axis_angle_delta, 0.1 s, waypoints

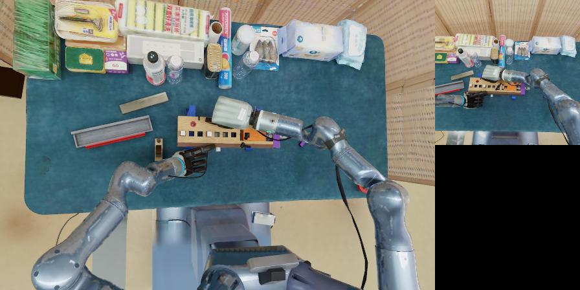R 449 88 156, -36 23 -91, 26 96 14, 0, tips -13 101 103, -34 106 135, -40 78 98, -55 78 85, -68 79 71. L 378 106 144, 50 -87 -2, 0 3 -100, 48, tips -4 92 126, 12 129 148, 17 79 86, 33 80 75, 51 81 70. Camera 352 246 948, 4 -20 -98, -1 -98 20

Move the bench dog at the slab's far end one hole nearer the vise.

right position: -0.4 -0.7 -1.2; rotation: -0.93 0.14 0.34 1.9; thumb: 0.0 0.0 0.0; index: 0.0 0.0 0.0
left position: -1.6 3.4 6.2; rotation: -0.58 0.59 0.56 18.5; gripper: 5.6; thumb: 0.0 0.1 -0.1; index: 0.0 -0.1 0.0; little: 0.0 0.0 0.0
